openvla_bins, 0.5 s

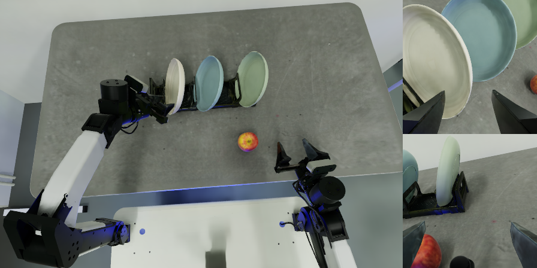R 285 31 741, -22 -83 51, 96 -9 27, 88. L -110 -99 730, 62 -30 72, 75 51 -43, 49. Camera 853, -1 -30 -96

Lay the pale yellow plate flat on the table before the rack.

128 128 128 128 128 128 255 128 128 128 128 128 128 139
